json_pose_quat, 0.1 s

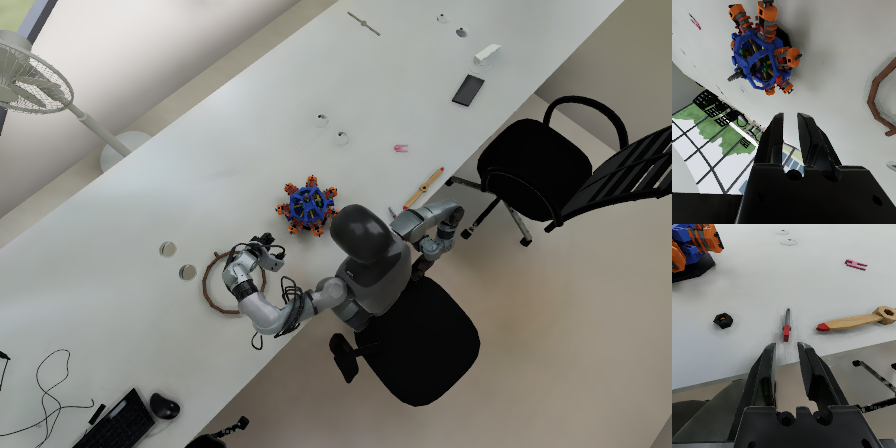R 47 -242 28, 86 -15 -49, -17 -98 0, 23. L 286 168 201, 35 -54 -76, 5 83 -56, 15. Camera -76 196 1235, 23 -20 -95, -68 -74 -1
{"right": {"position": [0.047, -0.242, 0.028], "rotation": [0.043, 0.859, -0.076, 0.505], "gripper": 0.023}, "left": {"position": [0.286, 0.168, 0.201], "rotation": [0.180, -0.028, 0.939, -0.292], "gripper": 0.015}}

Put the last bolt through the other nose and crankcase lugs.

{"right": {"position": [0.052, -0.244, 0.024], "rotation": [0.055, 0.858, -0.092, 0.503], "gripper": 0.022}}
